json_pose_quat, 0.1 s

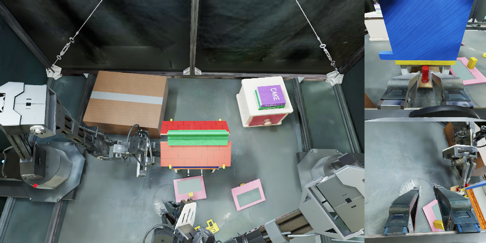R -104 76 63, 55 66 -51, 80 -24 55, 21. L 59 70 45, 4 -96 -28, -100 -4 0, 11. Camera -154 8 792, 42 3 -91, 3 -100 -1
{"right": {"position": [-0.104, 0.076, 0.063], "rotation": [0.044, -0.613, -0.616, -0.493], "gripper": 0.021}, "left": {"position": [0.059, 0.070, 0.045], "rotation": [0.417, 0.578, -0.553, 0.431], "gripper": 0.011}}

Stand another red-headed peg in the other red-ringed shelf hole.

{"left": {"position": [0.058, 0.065, 0.045], "rotation": [0.421, 0.578, -0.551, 0.431], "gripper": 0.000}}
